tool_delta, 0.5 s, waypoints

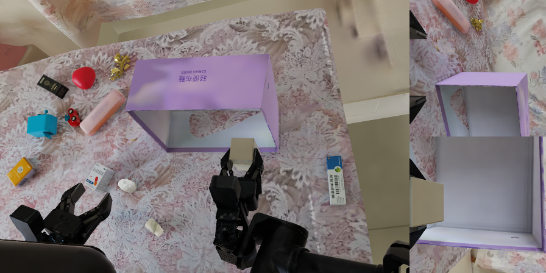R -133 787 216, 10 35 93, 99 0 -10, 48. L -458 720 135, 30 47 83, 94 0 -34, 70. Camera 890, -26 91 31, 96 27 0

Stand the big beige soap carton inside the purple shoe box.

R511496544499504501456 L500500500
